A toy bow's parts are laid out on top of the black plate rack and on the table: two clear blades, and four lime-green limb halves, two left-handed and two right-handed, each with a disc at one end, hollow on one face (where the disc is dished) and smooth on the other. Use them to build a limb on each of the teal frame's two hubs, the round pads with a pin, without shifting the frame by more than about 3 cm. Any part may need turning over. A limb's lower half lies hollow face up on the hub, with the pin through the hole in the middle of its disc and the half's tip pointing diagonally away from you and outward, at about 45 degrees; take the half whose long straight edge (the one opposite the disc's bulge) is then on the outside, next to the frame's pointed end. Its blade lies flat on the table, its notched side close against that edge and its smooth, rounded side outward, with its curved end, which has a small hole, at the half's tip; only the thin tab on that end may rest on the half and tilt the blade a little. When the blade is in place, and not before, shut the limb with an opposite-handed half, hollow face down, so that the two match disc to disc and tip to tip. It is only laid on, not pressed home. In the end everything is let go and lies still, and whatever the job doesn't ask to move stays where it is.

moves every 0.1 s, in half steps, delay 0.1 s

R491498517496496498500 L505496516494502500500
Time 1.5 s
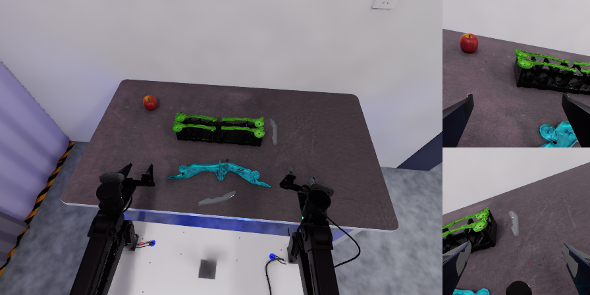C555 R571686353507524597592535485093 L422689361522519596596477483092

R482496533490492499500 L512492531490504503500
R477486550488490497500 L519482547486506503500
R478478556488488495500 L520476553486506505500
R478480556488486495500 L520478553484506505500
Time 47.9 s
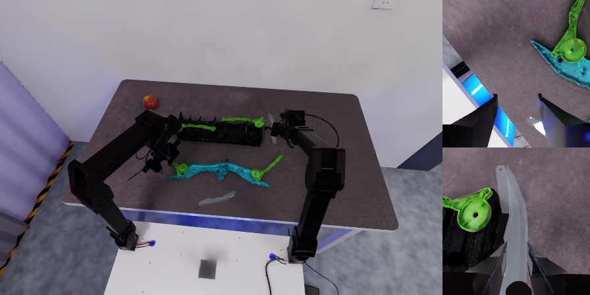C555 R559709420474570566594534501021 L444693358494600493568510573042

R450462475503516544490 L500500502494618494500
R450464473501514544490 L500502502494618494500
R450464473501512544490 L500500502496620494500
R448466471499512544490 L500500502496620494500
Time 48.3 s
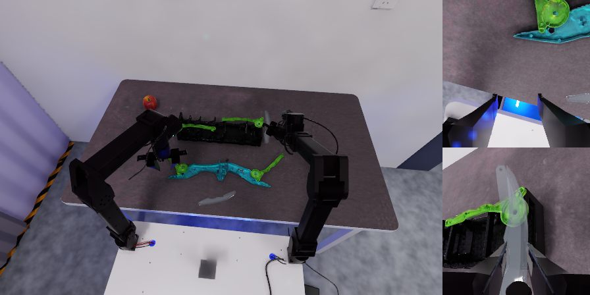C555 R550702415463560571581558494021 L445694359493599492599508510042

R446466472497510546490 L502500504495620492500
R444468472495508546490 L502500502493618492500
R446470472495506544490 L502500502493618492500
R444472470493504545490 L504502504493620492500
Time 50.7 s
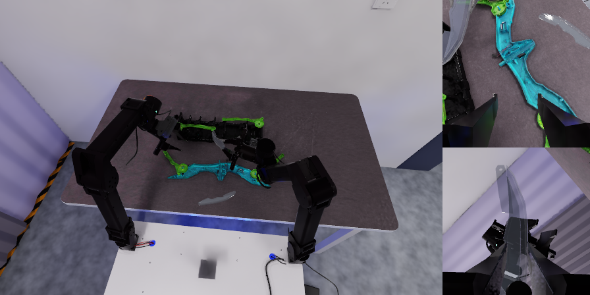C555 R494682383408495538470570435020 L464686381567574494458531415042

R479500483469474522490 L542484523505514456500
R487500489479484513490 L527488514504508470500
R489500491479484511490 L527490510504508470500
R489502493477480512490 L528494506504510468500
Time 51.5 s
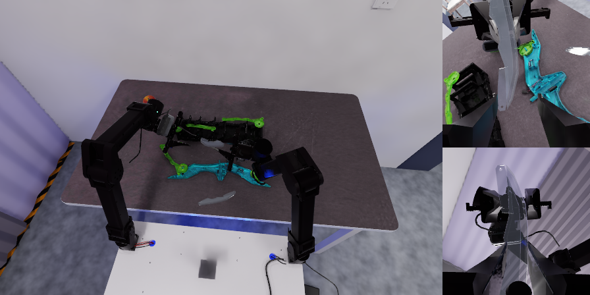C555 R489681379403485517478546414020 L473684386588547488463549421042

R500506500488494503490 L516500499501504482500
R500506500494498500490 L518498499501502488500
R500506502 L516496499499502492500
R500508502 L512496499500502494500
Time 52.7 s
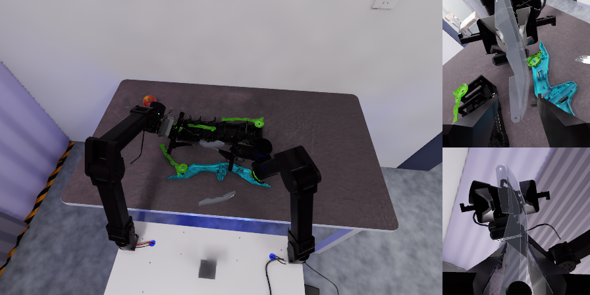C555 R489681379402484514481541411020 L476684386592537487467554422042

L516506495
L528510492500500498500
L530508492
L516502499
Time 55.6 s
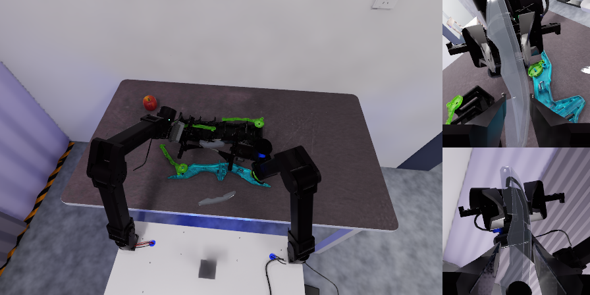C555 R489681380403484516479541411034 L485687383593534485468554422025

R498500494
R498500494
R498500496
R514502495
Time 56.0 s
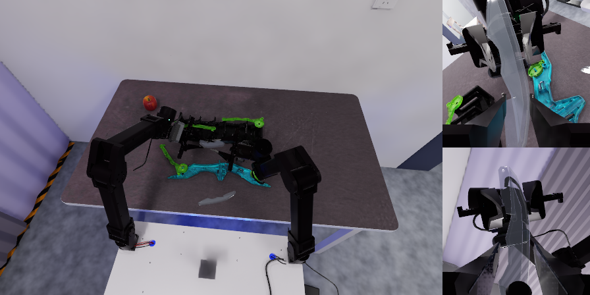C555 R489681379402484515480541411035 L485687383593534485468554422025

R530504494
R552508501502502500500 L478514505502502506490
R565508506506504500500 L457528511505506512490
R555508512514512493500 L437540516505508518490
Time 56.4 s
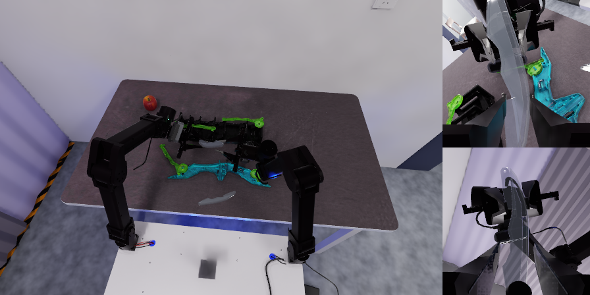C555 R496683379402485515480542411035 L484688384592536485466554423025

R539510515521518489500 L431544513505510520490
R521508511519516491500 L448532505505510516490
R523508518521518489528 L448532505507510516490
R530510524525522484528 L443536510507512518490
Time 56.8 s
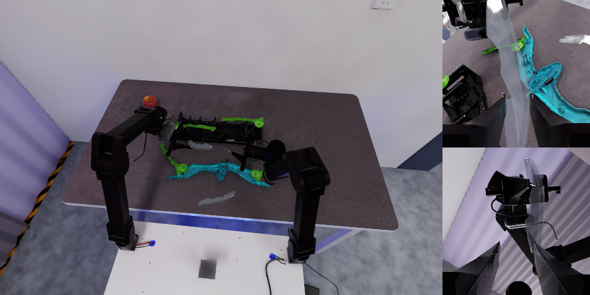C555 R503684381403488522475552418040 L472695387587546482457553427025

R524506522519518487517 L456530505505508514490
R522510523521518485500 L452530505503510516490
R526510524525520480500 L447532510505512520490
R534510532528524476500 L438542508506514524490
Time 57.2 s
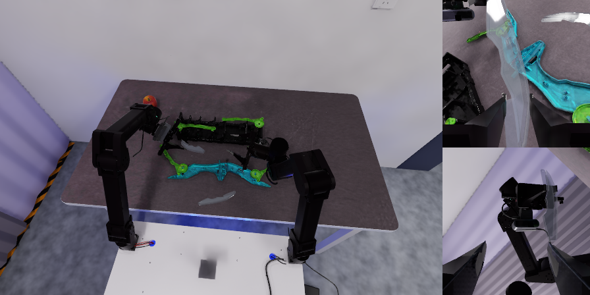C555 R507685385405493531473564429062 L464701389581555480448551432025

R532512532528524472500 L434542508506512524490
R530514532528522470500 L440538508506512524490
R530512532530520468500 L444538508506512524490
R532512534530518466500 L446536506506512524490
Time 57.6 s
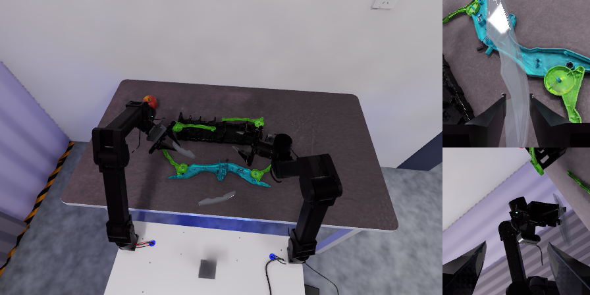C555 R513687390409503542476579444062 L453708392570567477436546439025

R530510534528516464500 L450534505504514524490
R530510534526514462500 L454532505504514524490
R530510532526512462500 L456532503504512524490
R530512532525510460500 L458532503506512524490
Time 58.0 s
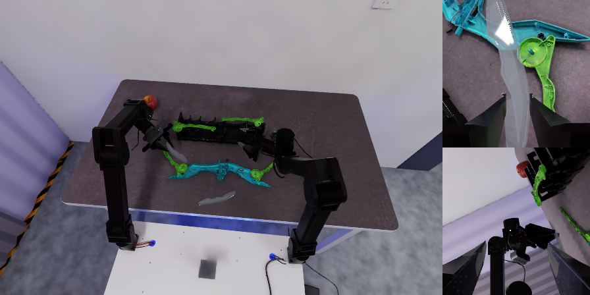C555 R518689396415514551490591459062 L444714394558578476425539446025

R528512530525510460500 L460530505506512524490
R528510530523508458500 L466530506506512524490
R530508532521506458500 L468528504506512524490
R530508532521504456500 L474528504506514524490
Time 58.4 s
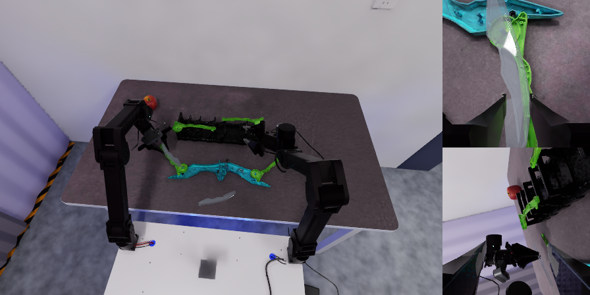C555 R523691401423526558511595471062 L438719395544586476417530453025

R530510530519502457500 L478528501506514524490
R528512528519498455500 L484526499506512524490
R530512530517498455500 L488524499505512522490
R530516530515496455500 L490518499503508516490
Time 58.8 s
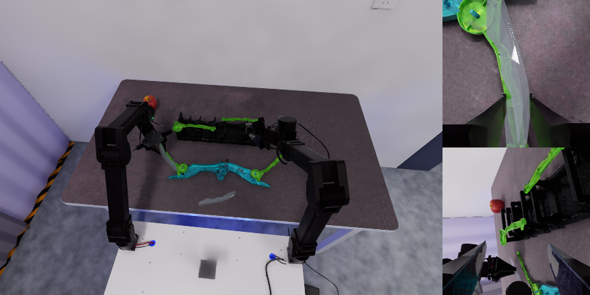C555 R527691407431539561535592482062 L434724396530593477410519460025

R530516530513494455500 L492516499501506510490
R528516528511492455500 L496512496498502506490
R528516528511492453500 L498510494
R528516526509490453500 L498508494
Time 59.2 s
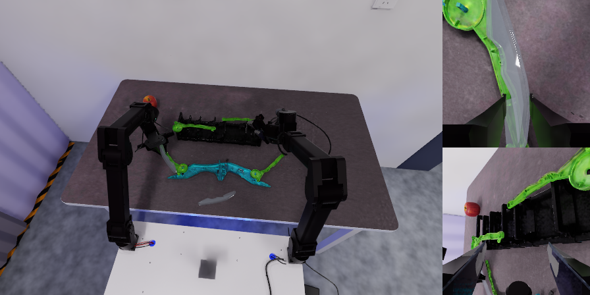C555 R532693412440551562559580491062 L434726396524595479408515464025

R528516526507488455500 L498506494
R528516526505484456500 L498504494
R528518526505484456500 L498504494
R530518524505482456500 L498506494
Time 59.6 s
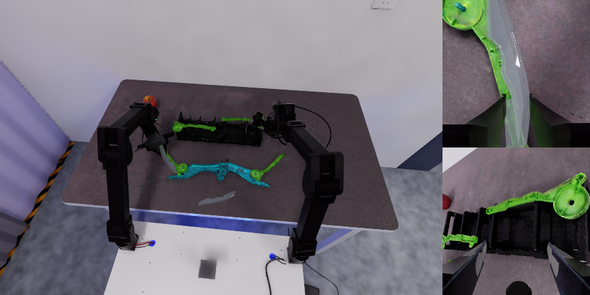C555 R536695417450563560578562500062 L434727396524595479408515464025

R528518524503482458500 L498504494
R526516524501480458500 L498504496
R526518524499480458500 L500500498
R524518522497476458500
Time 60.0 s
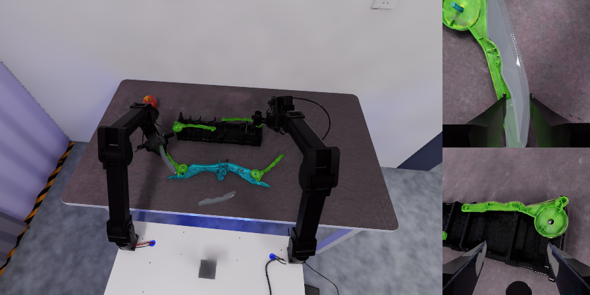C555 R541697422460573556591541511062 L433727395523595478408514464025

R521520519495476460500
R515516509496484474500
R513516507496482474500
R511514511496480472500
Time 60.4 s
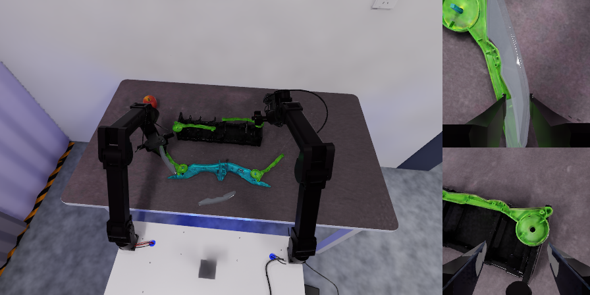C555 R544699425469581550595522523062 L433727395523595477408514464025

R509514509497484478500
R506516506494482476500
R509514507492478472500
R506514506495482478500
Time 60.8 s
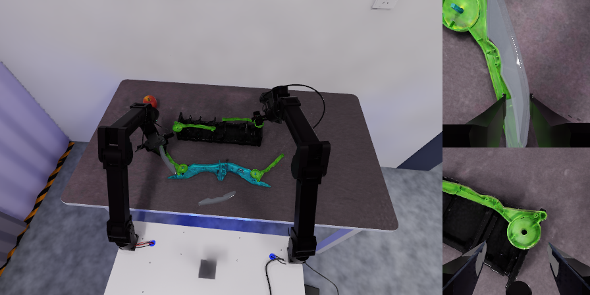C555 R545700427476586546594508533062 L433727395523595477408514464025

R504518500493486482500
R504520506493486484500
R502516506495488488500
R502514500495494492500
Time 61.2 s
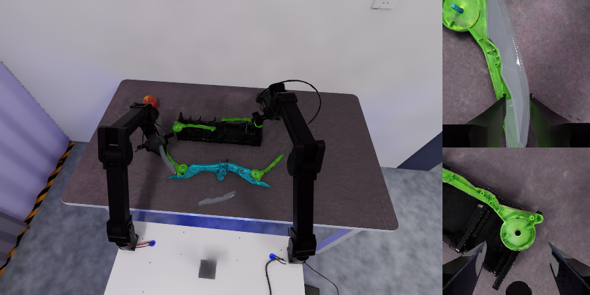C555 R546702428481589541591500543062 L433727395523595477408514464025

R502508498
R500506500
R500506500
R500506500
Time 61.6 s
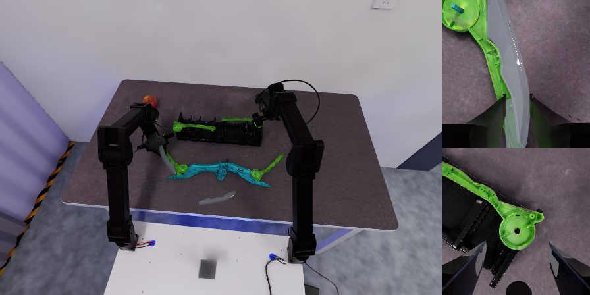C555 R546703428483590540590498544062 L433727395523595477408514464025

R500506500
R500504500
R500502500
hold
hold
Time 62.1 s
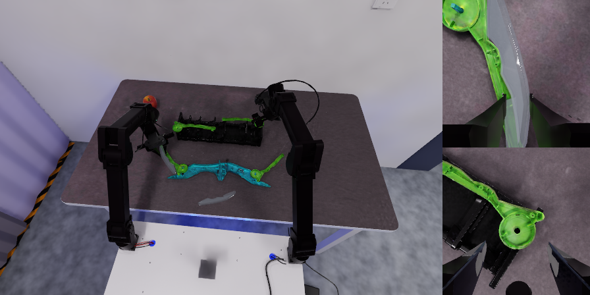C555 R546703428483590539590498544062 L433727395523595477408514464025

hold
R495520510 L500504500
R491540521502500500500 L500506500502502500490
R492550525 L500510500
R493544522 L500510500
R495528518 L500508502
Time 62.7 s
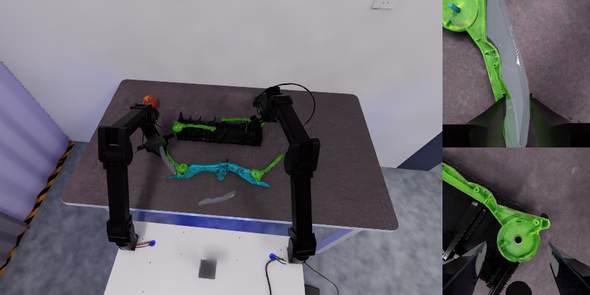C555 R545710431483590539589497545062 L433728395523595477408514464025

R497518512 L500510504
R497506508 L498510504
R498500506 L498510506
R500498504 L498510506
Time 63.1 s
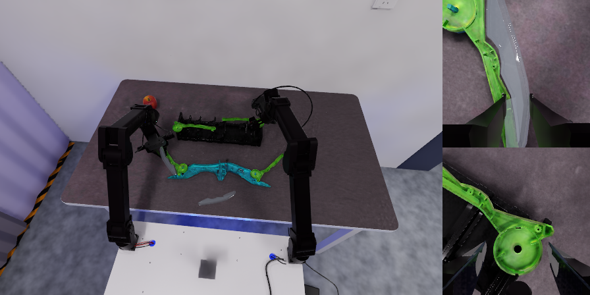C555 R544714432483590539589497545062 L433729395524594477408514464025

R500498504 L496510506
L496510506
L498510506
R500500502502502502471 L498510506504500502514
R500500502502502502471 L496508506504500502510
R500498500502500500482 L496504502502500502507
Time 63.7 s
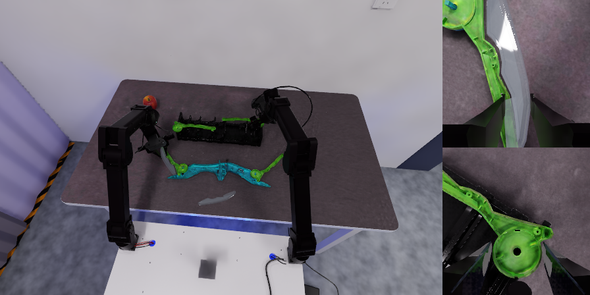C555 R544714433483590540590497544048 L433730395524595478408515464031

R500496500500500500488
R500496498500500500488
R500498498500500500488
R500490498 L500486498
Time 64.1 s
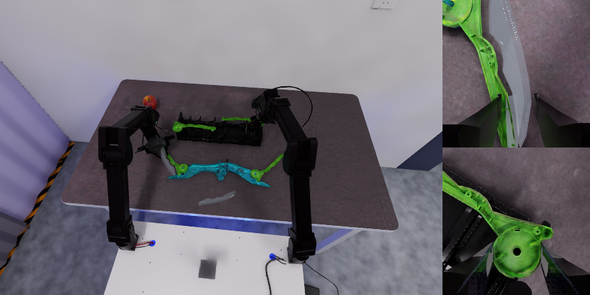C555 R544714433483590540590497544045 L433731395523595479408514464034

R500476500 L500474498
R500454500 L500448500
R500442498 L500430500
R500464496 L500450496
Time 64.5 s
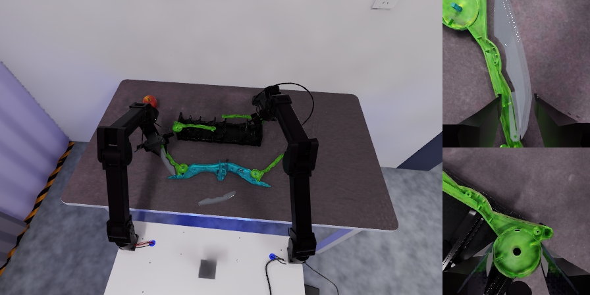C555 R544707433483589542590497544045 L433725396523595479408514464034

R502498494 L500480494
R502516494 L500500496
R500512496
R500506498
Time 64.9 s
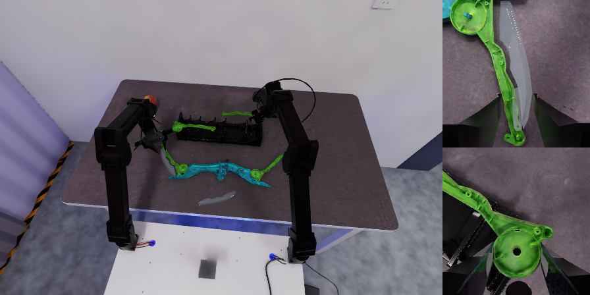C555 R544704433483590541590497544045 L433720395523595479408514464034

R500506500
R500506500
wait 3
R484498475492502505490 L515488491505500492500
R469492452487504509490 L531478484513502483500
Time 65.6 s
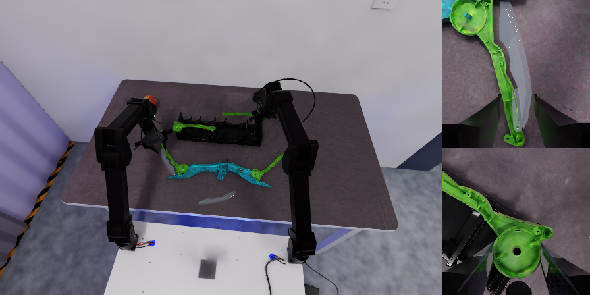C555 R544705432483590540590498544045 L433720395523595479408515464034

R454480437483506515490 L543468481520502475500
R446472436483506517490 L549466485524502472500
R456478445485504515490 L543472487520502477500
R460482443483506515490 L543470487522502474500
